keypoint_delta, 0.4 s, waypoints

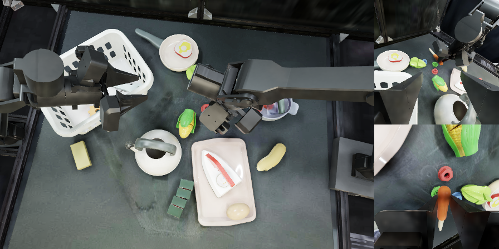R 101 651 243, -7 96 27, -74 -23 64, 16. L -98 521 225, 89 39 23, 38 -36 -85, 62. Camera 712, 2 96 27, 100 -2 0

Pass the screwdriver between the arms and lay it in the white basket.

R500500500488496510512504489 L532456442492441420560395452
